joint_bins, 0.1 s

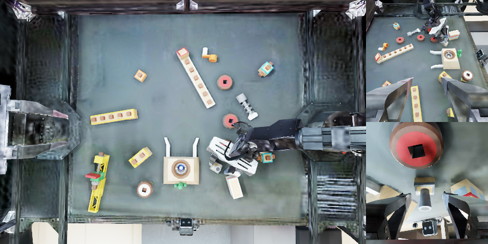R joints 3 7 39 -131 -36 -94, -118 -109 41, -46 25 -85, -52 -86 3, 47. L joints -1 -61 41 1 58 -1, 0 254 307, -2 -79 -62, -100 2 0, 43. Camera -1 1 700, 4 2 -100, 1 -100 -2

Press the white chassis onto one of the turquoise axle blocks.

127 125 125 149 120 131 219 128 128 128 128 128 128 183
